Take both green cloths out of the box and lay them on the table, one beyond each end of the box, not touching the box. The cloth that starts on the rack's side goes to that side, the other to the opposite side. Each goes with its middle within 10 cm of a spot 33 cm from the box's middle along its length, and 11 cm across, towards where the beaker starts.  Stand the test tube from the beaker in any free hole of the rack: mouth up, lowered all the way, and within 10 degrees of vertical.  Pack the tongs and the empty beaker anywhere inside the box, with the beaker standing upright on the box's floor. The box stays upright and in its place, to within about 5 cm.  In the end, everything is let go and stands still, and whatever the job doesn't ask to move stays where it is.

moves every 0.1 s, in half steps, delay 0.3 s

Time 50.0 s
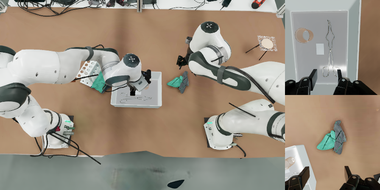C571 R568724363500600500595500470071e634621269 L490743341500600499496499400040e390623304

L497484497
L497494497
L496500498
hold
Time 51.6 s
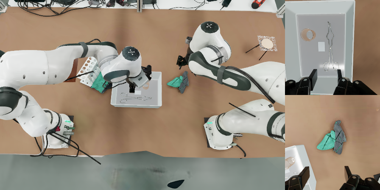C571 R568724363500600500595500470071e634621269 L490733340500600499496499400040e386621301

hold
hold
hold
hold
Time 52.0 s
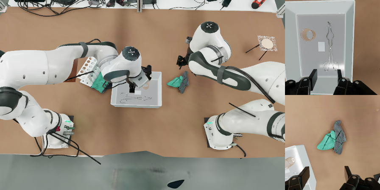C571 R568724363500600500595500470071e634621269 L490733340500600499496499400040e386621301

done
